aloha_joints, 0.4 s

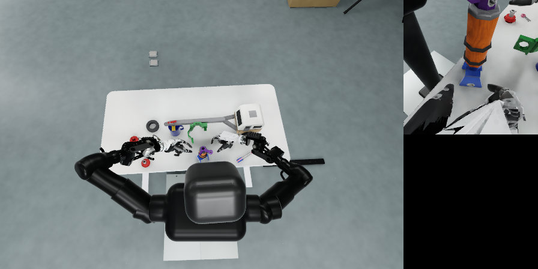R joints 43 -40 27 90 -85 20 16, 328 -65 122, -42 67 -61, 80 59 8, 49, tips -17 111 201, -16 175 213, -29 117 165, -49 121 160, -70 124 156. L joints -112 55 41 -117 -15 -6 12, 290 71 209, -17 -96 -21, 69 3 -73, 42, tips 19 99 206, 20 171 209, 30 114 158, 51 119 153, 72 125 149. Camera 2 26 1207, 35 -1 -94, 0 -100 1
[-1.951, 0.954, 0.722, -2.043, -0.266, -0.107, 0.203, 0.42, 0.019, 0.099, 0.206, 0.020, 0.171, 0.209, 0.030, 0.114, 0.158, 0.051, 0.119, 0.153, 0.072, 0.125, 0.149, 0.754, -0.705, 0.473, 1.564, -1.478, 0.354, 0.284, 0.51, -0.017, 0.111, 0.201, -0.016, 0.175, 0.213, -0.029, 0.117, 0.165, -0.049, 0.121, 0.160, -0.070, 0.124, 0.156]

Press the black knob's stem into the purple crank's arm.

[-1.959, 0.973, 0.729, -2.090, -0.048, -0.037, 0.103, 0.53, 0.019, 0.097, 0.206, 0.020, 0.174, 0.208, 0.030, 0.114, 0.157, 0.051, 0.119, 0.153, 0.072, 0.125, 0.149, 0.809, -0.751, 0.431, 1.686, -1.667, 0.335, 0.135, 0.41, -0.017, 0.112, 0.201, -0.017, 0.171, 0.214, -0.029, 0.117, 0.165, -0.049, 0.121, 0.160, -0.070, 0.124, 0.156]
